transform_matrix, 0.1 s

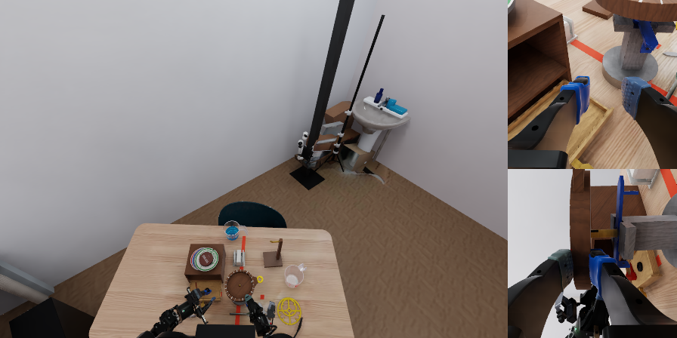R 222 -45 143, 85 52 -7, -6 -3 -100, 16. L 241 121 103, 60 -74 -30, -77 -63 1, 29. Camera -54 -70 1204, 71 1 -71, 2 -100 1
right matrix: 0.521 -0.060 0.851 0.222 -0.854 -0.035 0.520 -0.045 -0.002 -0.998 -0.070 0.143; gripper: 0.016
left matrix: 0.198 -0.774 0.601 0.241 -0.232 -0.633 -0.739 0.121 0.953 0.007 -0.304 0.103; gripper: 0.029

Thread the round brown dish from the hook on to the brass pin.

right matrix: 0.525 -0.059 0.849 0.223 -0.851 -0.035 0.524 -0.045 -0.001 -0.998 -0.069 0.133; gripper: 0.000
left matrix: 0.198 -0.774 0.601 0.240 -0.232 -0.633 -0.739 0.121 0.952 0.007 -0.305 0.103; gripper: 0.030
